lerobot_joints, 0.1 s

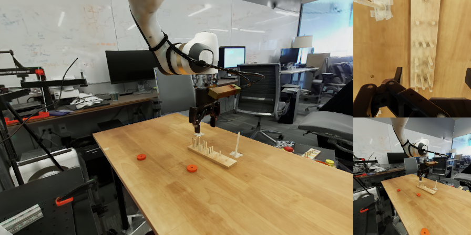R joints 4 36 8 -103 -6 139 -82, 639 131 111, 0 0 -100, -99 -11 0, 84. Camera 212 -358 371, 49 82 -30, 84 -53 -6
{"j1.pos": 4.4, "j2.pos": 35.6, "j3.pos": 7.7, "j4.pos": -103.4, "j5.pos": -6.0, "j6.pos": 138.5, "j7.pos": -81.5, "grip.pos": 99}

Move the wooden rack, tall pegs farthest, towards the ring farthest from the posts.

{"j1.pos": 4.5, "j2.pos": 39.8, "j3.pos": 7.1, "j4.pos": -102.2, "j5.pos": -6.8, "j6.pos": 141.5, "j7.pos": -81.3, "grip.pos": 100}
